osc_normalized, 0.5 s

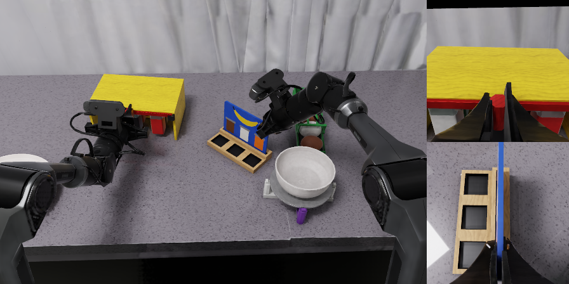R 455 -120 103, 39 44 -81, 74 -67 0, 4. L 502 208 103, 98 -11 -13, -11 -99 0, 15. Camera -251 0 726, 72 0 -69, 0 -100 0

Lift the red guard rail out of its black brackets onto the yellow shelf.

[0.000, 0.000, 0.000, 0.000, 0.000, 0.000, 1.00, 0.003, 0.003, 0.124, 0.003, 0.005, -0.002, 1.00]
